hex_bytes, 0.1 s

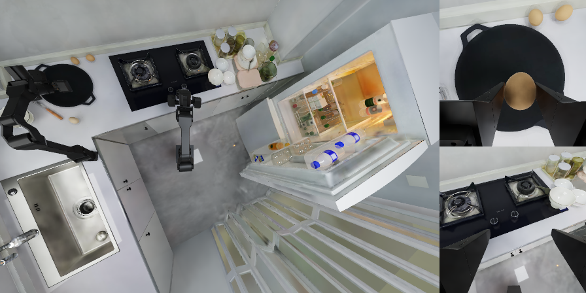R 0 835 362, -1 66 75, 100 -1 3, 86. L -740 1003 416, -11 83 54, 98 0 20, 39. Camera 1115, 26 96 7, 97 -26 0

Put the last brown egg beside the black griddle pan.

8008008008008008000008CB8CA8B27E37F283E982
